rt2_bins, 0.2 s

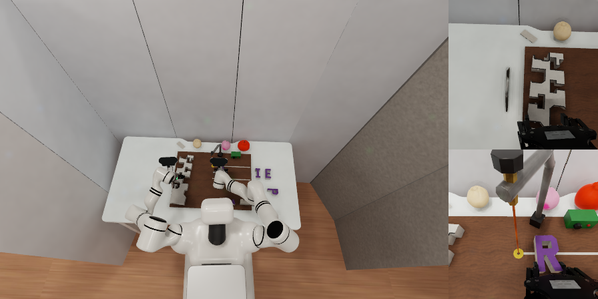R 474 1 45, 55 -1 -84, -1 -100 0, 42. L 386 267 107, 35 2 -94, 7 -100 0, 61. Camera -140 -18 1452, 48 0 -88, 3 -100 1

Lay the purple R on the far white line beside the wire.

0 129 130 124 128 128 128 133 128 128 128 128 128 128 0
